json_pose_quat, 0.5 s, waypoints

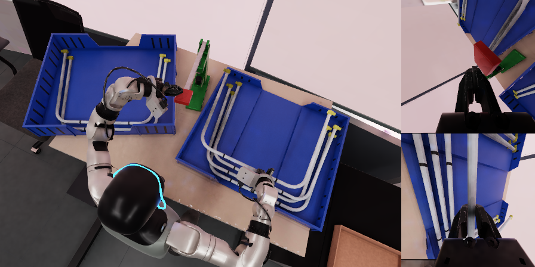R 320 -284 124, 61 17 -78, 79 0 62, 13. L 374 73 355, 58 -66 -47, -17 47 -87, 0. Camera 20 -142 964, 38 14 -92, 43 -90 4
{"right": {"position": [0.320, -0.284, 0.124], "rotation": [0.173, 0.648, 0.684, 0.287], "gripper": 0.013}, "left": {"position": [0.374, 0.073, 0.355], "rotation": [0.225, -0.230, 0.827, -0.461], "gripper": 0.000}}

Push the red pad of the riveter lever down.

{"right": {"position": [0.245, -0.268, 0.148], "rotation": [0.179, 0.621, 0.695, 0.315], "gripper": 0.000}, "left": {"position": [0.374, 0.071, 0.352], "rotation": [0.221, -0.229, 0.829, -0.460]}}
